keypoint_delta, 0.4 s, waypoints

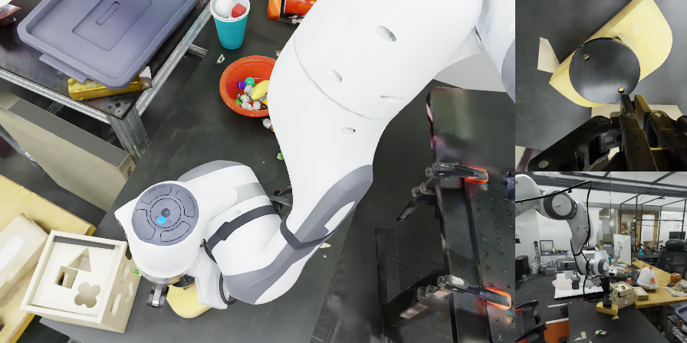R -156 762 172, -19 98 3, -16 0 -99, 8. Camera 868, 1 89 45, 100 -1 0

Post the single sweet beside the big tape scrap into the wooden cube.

R476510500506501493507501510
